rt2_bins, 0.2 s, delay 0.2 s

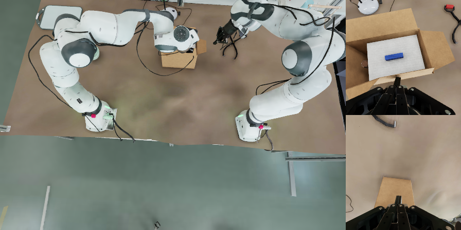R 460 -250 207, -15 47 -87, -96 -26 2, 0. L 372 -41 224, 40 -8 -91, -20 -98 0, 0. Camera -317 -10 1201, 26 1 -97, 6 -100 1

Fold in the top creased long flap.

0 125 137 111 128 128 128 254 137 128 121 128 128 128 255
